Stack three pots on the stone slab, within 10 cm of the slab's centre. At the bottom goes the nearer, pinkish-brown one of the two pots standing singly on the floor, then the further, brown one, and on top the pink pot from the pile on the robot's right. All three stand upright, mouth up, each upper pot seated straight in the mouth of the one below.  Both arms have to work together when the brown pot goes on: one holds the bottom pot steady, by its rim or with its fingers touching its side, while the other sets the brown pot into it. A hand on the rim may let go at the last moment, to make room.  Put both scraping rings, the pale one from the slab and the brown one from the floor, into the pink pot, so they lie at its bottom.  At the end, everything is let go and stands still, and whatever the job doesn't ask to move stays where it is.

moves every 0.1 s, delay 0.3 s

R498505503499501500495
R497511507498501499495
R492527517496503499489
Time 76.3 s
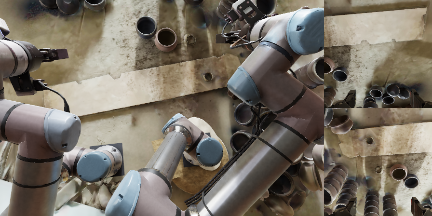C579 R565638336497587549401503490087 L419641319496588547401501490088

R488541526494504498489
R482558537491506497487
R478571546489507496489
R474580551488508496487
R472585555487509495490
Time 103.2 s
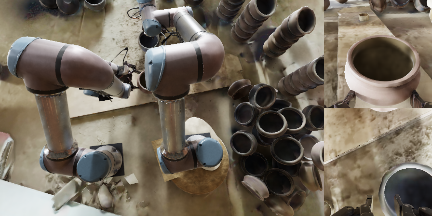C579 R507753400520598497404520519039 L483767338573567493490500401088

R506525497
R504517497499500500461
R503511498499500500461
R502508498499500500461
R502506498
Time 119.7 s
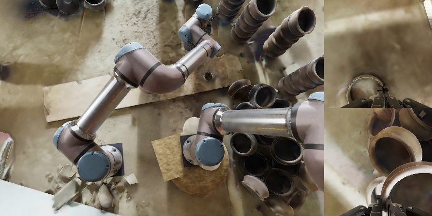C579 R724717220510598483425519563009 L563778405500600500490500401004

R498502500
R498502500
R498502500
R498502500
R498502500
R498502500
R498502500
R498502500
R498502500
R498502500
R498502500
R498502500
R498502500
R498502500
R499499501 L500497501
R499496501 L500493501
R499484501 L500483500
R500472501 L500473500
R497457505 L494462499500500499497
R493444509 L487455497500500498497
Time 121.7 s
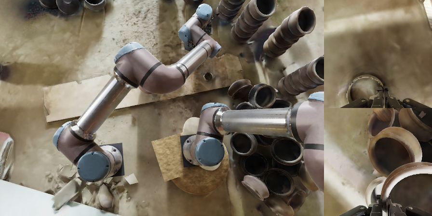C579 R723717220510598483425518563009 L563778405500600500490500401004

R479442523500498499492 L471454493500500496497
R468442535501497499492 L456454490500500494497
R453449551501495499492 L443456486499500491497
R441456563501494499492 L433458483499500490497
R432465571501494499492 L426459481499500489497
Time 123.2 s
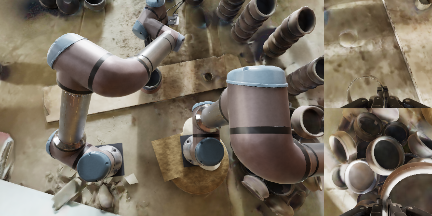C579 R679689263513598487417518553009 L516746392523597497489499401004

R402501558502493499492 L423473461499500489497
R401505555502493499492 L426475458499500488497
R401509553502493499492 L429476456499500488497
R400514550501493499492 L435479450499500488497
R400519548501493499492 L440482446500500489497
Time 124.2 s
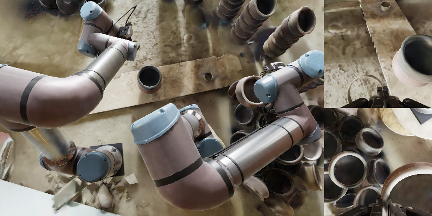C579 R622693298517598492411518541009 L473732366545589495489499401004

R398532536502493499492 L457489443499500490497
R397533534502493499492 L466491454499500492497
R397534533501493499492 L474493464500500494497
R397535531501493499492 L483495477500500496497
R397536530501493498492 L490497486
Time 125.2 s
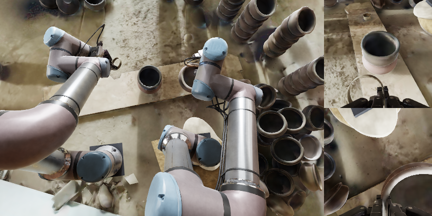C579 R561713321519598498406519528009 L453727341558581494489500401004

R397518523501495499492
R409517520501496499492
R419516517501497500492
R439513513
R455510510
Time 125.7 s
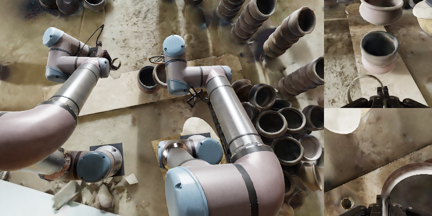C579 R530721329521598500405520522009 L453727340558581494490500401004

R471506506
R483503504
R491501502
R495500501
R497499501
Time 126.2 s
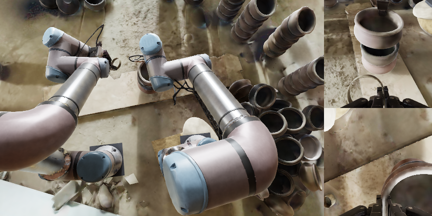C579 R513725333521598501404520521009 L453727340558581494490500401004

hold
hold
hold
R502500499
R502500499
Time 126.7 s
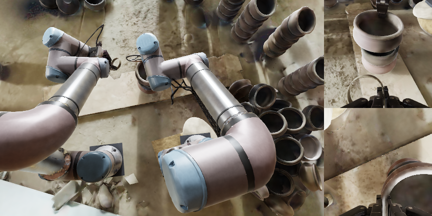C579 R511725334520598502404520521009 L453727340558581494490500401004

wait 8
R499502500
R499504500
R499510500
R498515499500500499492
R498518498
R498519498
R498518498
R498516499
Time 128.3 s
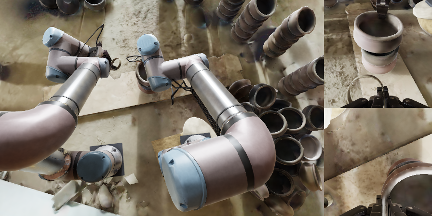C579 R511726334521598502404520521009 L453727340558581494490500401004

R499513499
R499510499
R499507499500500500522
R499505499500500500522
R499505498500500500522
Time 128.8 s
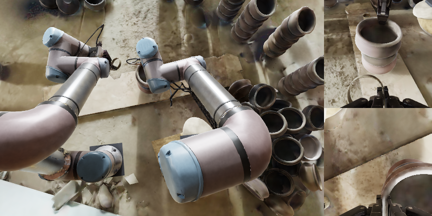C579 R510731333521598502404520521009 L453727340558581494490500401004

R499504498499500500522
R500503499500500500514
hold
hold
hold
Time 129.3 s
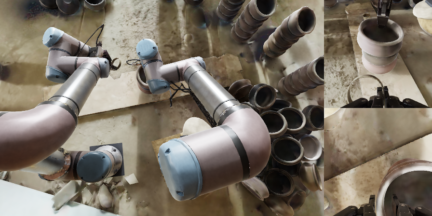C579 R510732333521598502404520521030 L453727340558581494490500401004

hold
hold
hold
hold
hold
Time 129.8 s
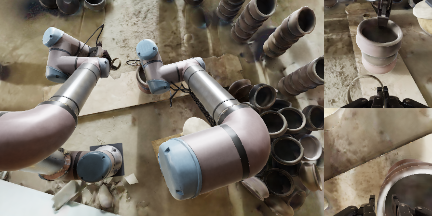C579 R510733333521598502404520521030 L453727340558581494490500401004

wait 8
R499495501
R498491500
R497479500
R496468500
R505461502500500500517
R515457504499500501517
R538464508499499503526 L506497499499500502497
R558473512499499505526 L512493498499500504497
R575489515499499506521 L529483494497501511497
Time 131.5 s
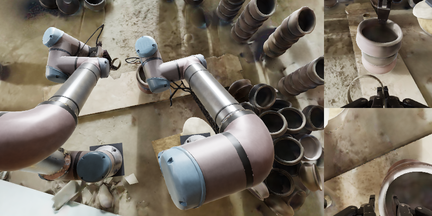C579 R510726333521598502404520521030 L453727340558581494490500401004

R587502516499500507514 L544474491496502517497
R593516517499500507513 L561468486495503525497
R596525517499500508510 L574465483494503531497
R597533517500500508512 L582471481493503534497
R597537517500499508510 L585478480493504537497
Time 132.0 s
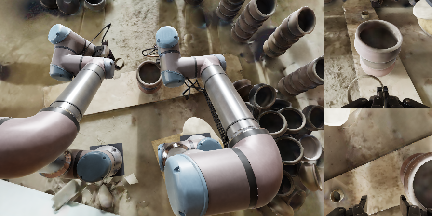C579 R527720337517599501403516520058 L459724339552585491489497401004

R597541517499499508512 L581488481494503535497
R597542517499499508510 L576495482494504533497
R594545516499500508508 L560499486496503527497
R590547515499500507506 L547502489496502521497
R576551513499500506500 L530502493498501514497
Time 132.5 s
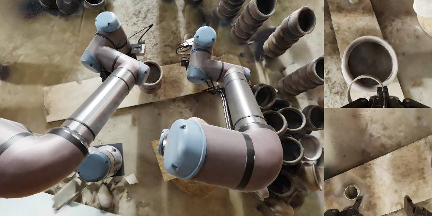C579 R556729342508600501402508519070 L482716334520597483488485402004

R563553511500500505500 L518501496499501508497
R543548507500500504500 L510501498499501505497
R527542504 L505501499
R515529502 L502501499
R507519501
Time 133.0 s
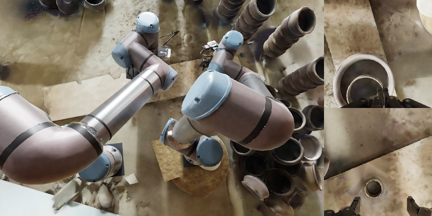C579 R581743347501600500402502519077 L496716331499598479490479403004

R503511500
R501506499
R500504499
R500502499
hold
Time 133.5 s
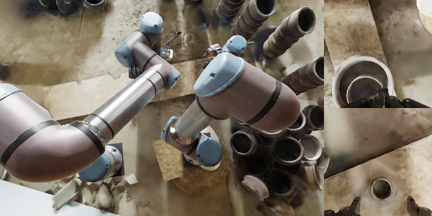C579 R586751348500600500402500519077 L496717330497598479490479403004

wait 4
R500505500 L499504501
R500510501 L499509502
R499524501 L497522502
R499535502 L497534503
R499543502 L497543502
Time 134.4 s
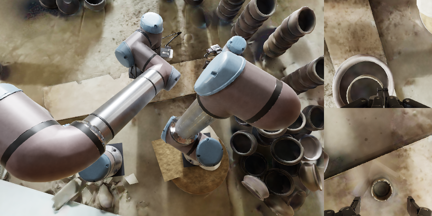C579 R586752347499600500402499519077 L496717331497598479490479403004

R499547501 L497549502
R499544501 L498546501
R499540500 L498542500
R499530500 L499532500
R499522500 L499524500
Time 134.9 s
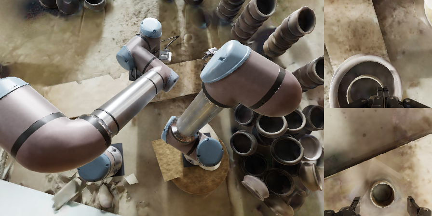C579 R586762348499600500402499519077 L496726331498598479490479403004

R499514500500500500460 L499515500500500500514
R499508500500500500460 L499509500500500500513
R499504500500500500460 L499505499500500500513
R499502501 L499503499500500500513
R499501501500500500460 L499502499500500500510
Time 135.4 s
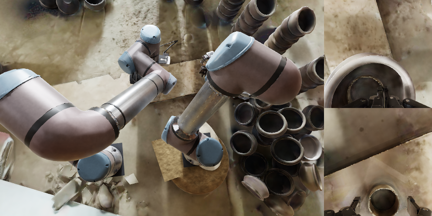C579 R586771348499600500402499519077 L496735332498598479490479403004

R499500501500500500460
R499499500500500500460
R499499500500500500460
hold
hold
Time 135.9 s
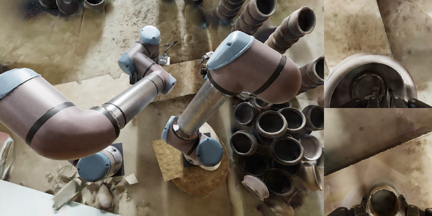C579 R586771348500600500402500519052 L496736331498598479490479403017

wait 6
R500495500 L501495501
R500490500 L501489501
R500476501 L501474501
R500464501 L501459501
R490451500 L493448500501499499500
R482442498 L486440498501499498500
R464437496 L467443496502499495500
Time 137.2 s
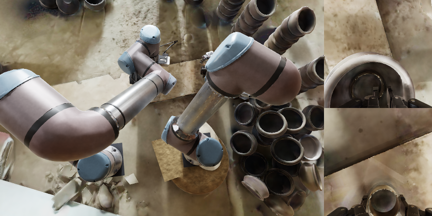C579 R585769347499600499402499519052 L495734331497598479490479403017

R449435494 L450449493503499493500
R434435491 L430459490504499491515
R425436490 L415469486505499489515
R419436489 L405478482505499488529
R416437488 L400485479506499487529
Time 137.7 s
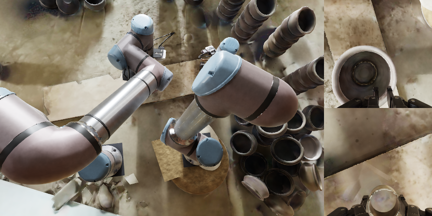C579 R578752347499600499402499519052 L489718331501598480490480402017

R415437488 L398489477506499487537
R414436488 L397493475506499487528
R413441488 L397494474506499487537
R411445488 L396495474506498486528
R408455487 L396495473506498486537
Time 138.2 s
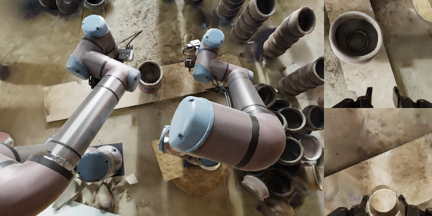C579 R554734344499600499402500519052 L461711326513598485489487402041

R404465487 L396496473506498486529
R404477487 L402496474506499487523
R404487487 L409496475506499488514
R414496488 L427496481505499491509
R423502490 L443497485504499493500
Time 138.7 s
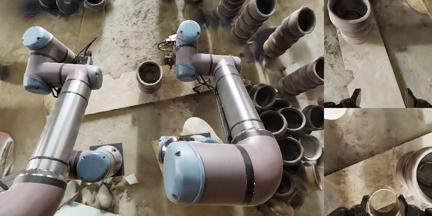C579 R526719340500600499402500519052 L429710319527596491489494401076

R440504492 L463498491503499495500
R455505495 L478499495502500497500
R471503498 L489499498
R483502500 L495499499
R491501501 L498499500
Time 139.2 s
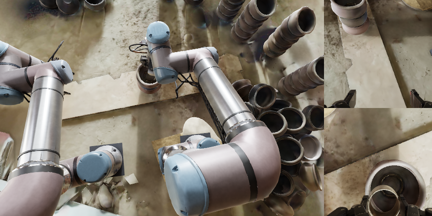C579 R502717336500600499402500519052 L408709314536593495490499401088

R496500502
R498500502
R499500502
hold
hold
